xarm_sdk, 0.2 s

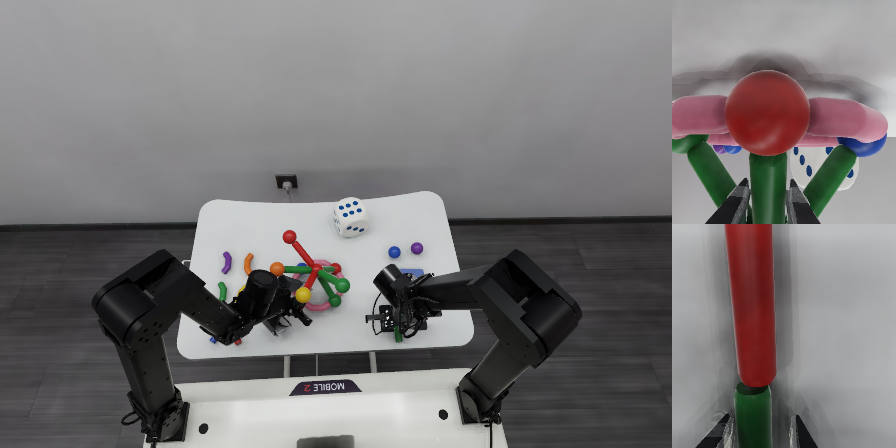R 195 -184 16, 13 0 -99, 0 -100 0, 27. L 280 37 56, 53 -59 -61, 75 66 0, 17. Camera -101 -23 925, 54 -2 -84, -5 -100 -1
right.set_servo_cartesian([194.8, -184.4, 15.6, 179.8, -7.6, -0.1])
right.set_gripper_position(279)
left.set_servo_cartesian([279.8, 37.2, 56.4, 179.6, 52.2, 131.3])
left.set_gripper_position(171)

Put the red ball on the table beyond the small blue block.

right.set_servo_cartesian([195.1, -184.0, 32.1, 179.7, -7.5, -0.1])
right.set_gripper_position(305)
left.set_servo_cartesian([279.7, 37.2, 56.4, 179.7, 52.1, 131.3])
left.set_gripper_position(0)
